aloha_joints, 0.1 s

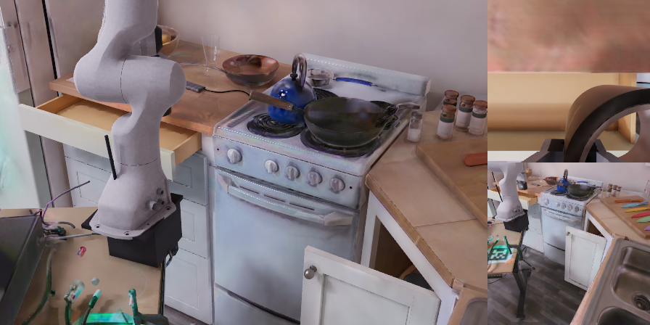R joints 10 20 16 -136 -13 153 92, 440 229 79, -2 -2 -100, -17 -98 2, 12. Camera -1102 -704 856, 81 31 -50, 36 -93 0
[0.181, 0.350, 0.273, -2.378, -0.224, 2.678, 1.603, 0.16]

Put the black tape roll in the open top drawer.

[0.235, 0.408, 0.225, -2.419, -0.277, 2.804, 1.672, 0.00]
